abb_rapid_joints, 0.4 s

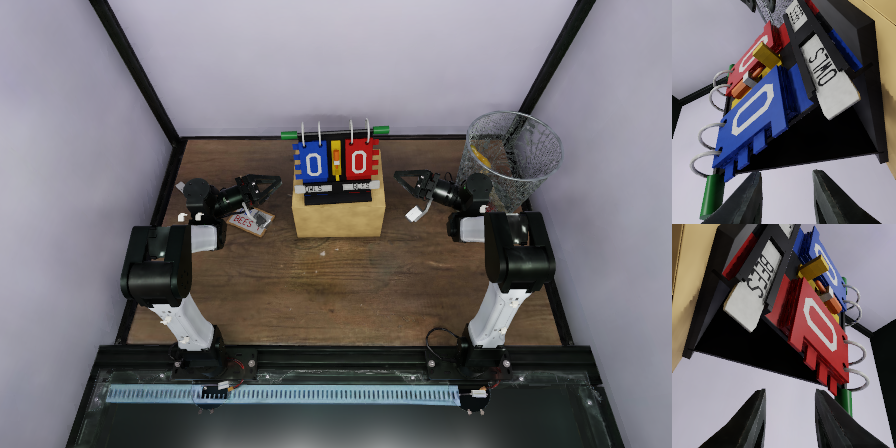R joints 0 107 47 74 -67 -110, 407 -145 231, 38 92 8, -52 14 84, 26. L joints 0 102 43 68 66 106, 391 160 231, 42 -91 4, 39 14 -91, 25. Camera -172 3 959, 52 1 -86, 0 -100 -1
T_ROB_R: MoveAbsJ [0.2,107.1,46.9,74.3,-66.9,-110.2], vmax, fine, tool0;
T_ROB_R: g_MoveTo 25.5;
T_ROB_L: MoveAbsJ [-0.1,101.7,42.6,67.8,65.8,105.7], vmax, fine, tool0;
T_ROB_L: g_MoveTo 25.5;

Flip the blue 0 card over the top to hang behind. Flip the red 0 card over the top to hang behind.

T_ROB_R: MoveAbsJ [1.1,118.3,61.5,83.8,-79.8,-114.6], vmax, fine, tool0;
T_ROB_R: g_MoveTo 24.4;
T_ROB_L: MoveAbsJ [0.8,113.9,54.1,85.0,79.3,110.0], vmax, fine, tool0;
T_ROB_L: g_MoveTo 24.7;
